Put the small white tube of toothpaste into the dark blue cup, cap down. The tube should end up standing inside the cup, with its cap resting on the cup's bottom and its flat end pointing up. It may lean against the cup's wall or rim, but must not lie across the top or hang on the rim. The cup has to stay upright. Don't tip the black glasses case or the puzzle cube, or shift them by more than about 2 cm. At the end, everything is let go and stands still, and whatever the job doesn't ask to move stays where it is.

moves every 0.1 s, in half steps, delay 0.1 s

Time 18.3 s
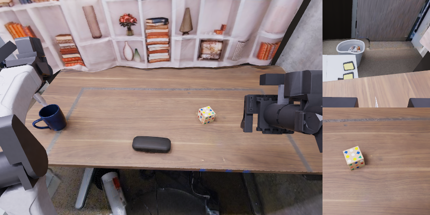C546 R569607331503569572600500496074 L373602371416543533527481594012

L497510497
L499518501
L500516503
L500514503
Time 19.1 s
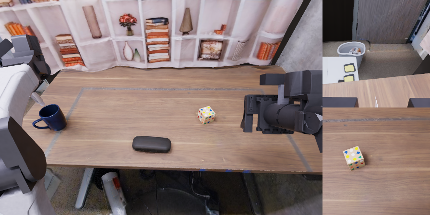C546 R569607331503569572600500496074 L373600369415542532527481595012

L499508504
L499508504
L499508504
L499506504
L499506504
L500506503
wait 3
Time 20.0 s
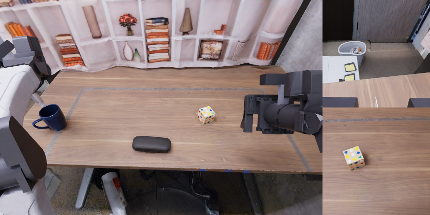C546 R569607331503569572600500496074 L373602370415543532526482595012

L502502507497506497490
L499508513491510498490
L499520523486516495490
L498524530483520495490
L502538528486518495490
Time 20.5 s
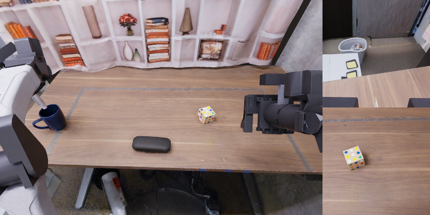C546 R569607331503569572600500496074 L373606371418547532530488595012

L503550524487514497490
L505562518488510495490
L505576512488506495490
L506590508487504494490
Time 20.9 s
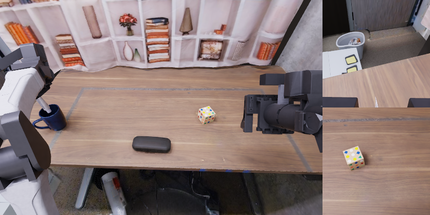C546 R569607331503569572600500496074 L372614374421551534536493593012

L507600507485502492490
L509590502488502492490
L510576501494502495490
L510552501
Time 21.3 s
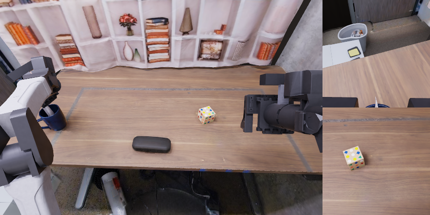C546 R569607331503569572600500496074 L373628375423556531536499593012

L510538501
L510526501
L510520501
L509514502
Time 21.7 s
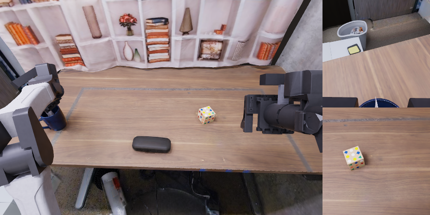C546 R569607331503569572600500496074 L373633374423556531536499593012

L509510502
L509508502
L509508502
L509508502
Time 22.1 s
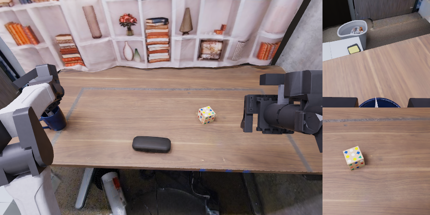C546 R569607331503569572600500496074 L373634374423556531536499593012

L509506502
L509506502
L507502504
L504500504
hold
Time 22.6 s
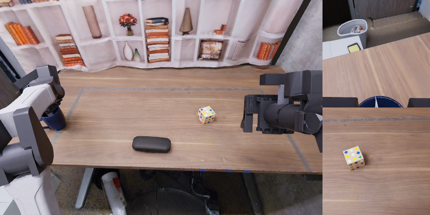C546 R569607331503569572600500496074 L373635374423557530536499593012

hold
hold
hold
L501500501500500500516
L501500501500500500516
